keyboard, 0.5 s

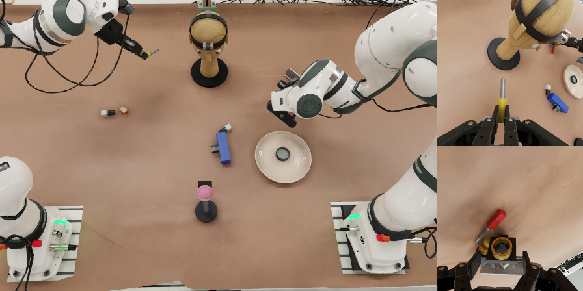R 286 1021 695, 7 76 65, -80 -35 49, 67. L -243 859 726, 57 82 1, 64 -44 -63, 13. Camera 1072, 1 91 42, 100 -1 0

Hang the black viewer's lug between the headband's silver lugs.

R> x1 L> x12
